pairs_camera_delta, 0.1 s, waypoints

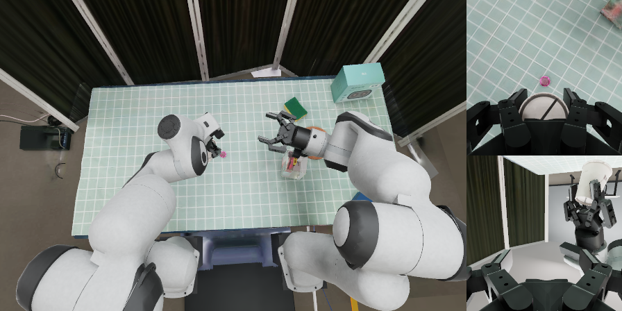R 106 -101 917, -94 -32 9, -33 90 -28, 85. L -74 -42 1001, 29 10 95, 56 79 -25, 48. Camera 1127, 0 -30 -95

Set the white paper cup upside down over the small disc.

R: position x=+0 y=+0 z=+0 rotation rx=-0.2 ry=+0.3 rz=-0.2 grip=+1 | L: position x=+28 y=-15 z=+17 rotation rx=+6.4 ry=+7.9 rz=-2.4
